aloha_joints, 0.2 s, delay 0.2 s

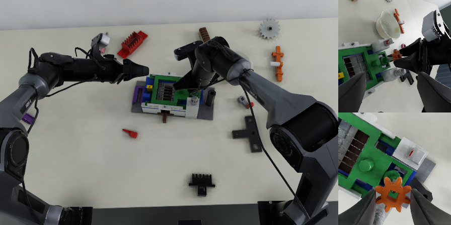R joints 33 113 -89 -1 59 10, 371 -77 133, 18 8 -98, 38 -92 -1, 39. L joints -3 101 -65 -75 60 56, 374 89 217, 24 -85 -48, -42 -53 74, 60. Camera -17 -1 830, 40 1 -92, -2 -100 -2
[-0.054, 1.761, -1.134, -1.313, 1.052, 0.981, 0.60, 0.573, 1.978, -1.554, -0.020, 1.034, 0.168, 0.39]

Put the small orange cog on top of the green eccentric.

[-0.054, 1.761, -1.134, -1.313, 1.052, 0.981, 0.60, 0.570, 1.981, -1.557, -0.027, 1.039, 0.157, 0.00]
